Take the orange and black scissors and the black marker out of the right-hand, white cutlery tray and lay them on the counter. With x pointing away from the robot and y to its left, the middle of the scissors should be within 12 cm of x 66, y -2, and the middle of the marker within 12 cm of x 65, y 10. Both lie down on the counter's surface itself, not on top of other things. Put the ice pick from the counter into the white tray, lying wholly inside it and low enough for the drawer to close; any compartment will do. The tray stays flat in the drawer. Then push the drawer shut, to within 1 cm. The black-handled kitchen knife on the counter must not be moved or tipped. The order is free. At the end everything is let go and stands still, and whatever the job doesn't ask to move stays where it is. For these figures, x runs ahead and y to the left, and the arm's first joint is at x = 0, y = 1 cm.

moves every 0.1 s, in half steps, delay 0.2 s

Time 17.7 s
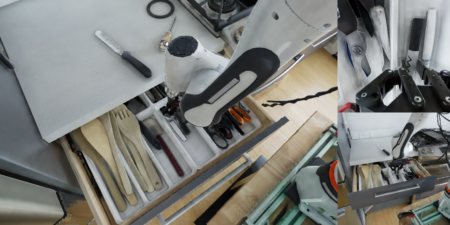C563 R512677338500600500416500446028e579524305

R493508504
R494506505
R494506505
R494506505
R494506505
R496506505
R497506503
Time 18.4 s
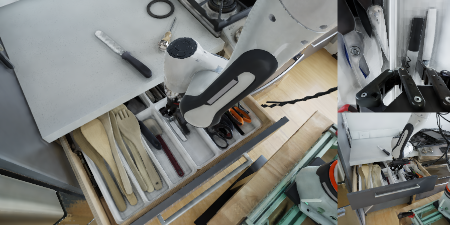C563 R511678338499600500416499446028e578525305

R501504502
R504504501
R504502501
R504502499
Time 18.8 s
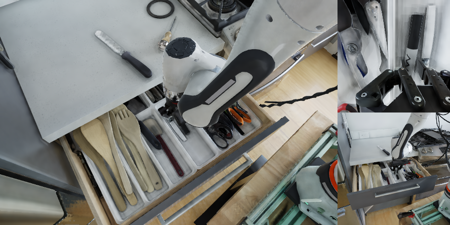C563 R510678339499600500416499446027e577525305

R504502499
R504502499501500498473
R504502499501500498473
R504502499501500498476
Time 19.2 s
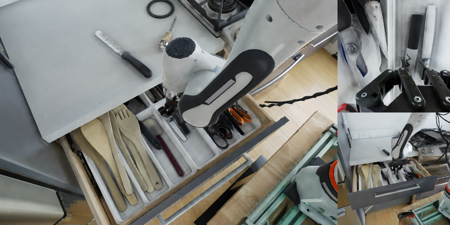C563 R510678339499600500416499446024e577525305

R502500499501500498482
R502500499501500498482
R502500499499500498482
hold
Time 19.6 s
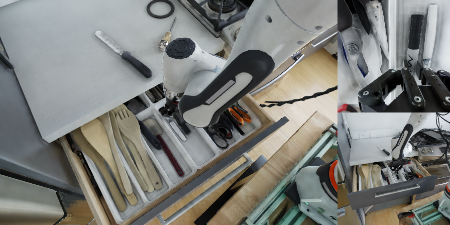C563 R511678339500600500416500446019e577525305

hold
hold
hold
R501476496
R499452496
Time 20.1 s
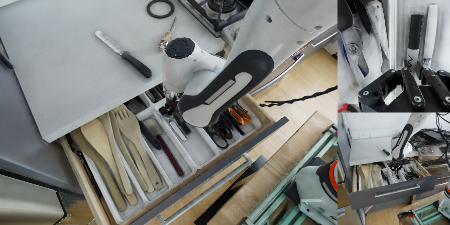C563 R511678339500600500416500446019e577525305

R499426496
R495400494
R494364492
R495338490500500506490
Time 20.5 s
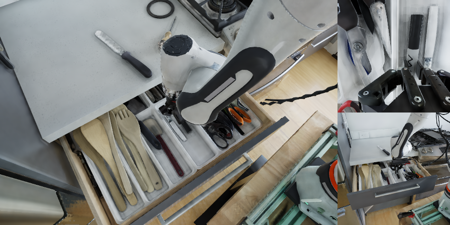C563 R511675340503600500416503446019e580523303

R497320489500498506490
R501314488500498506490
R500316494498498506490
R496320501498498506490
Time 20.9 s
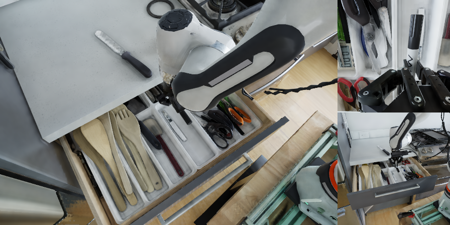C563 R510654341503600501415503447019e589516295

R481358523498494508490
R467394540498492508490
R457426554496490505490
R463456539494492505490
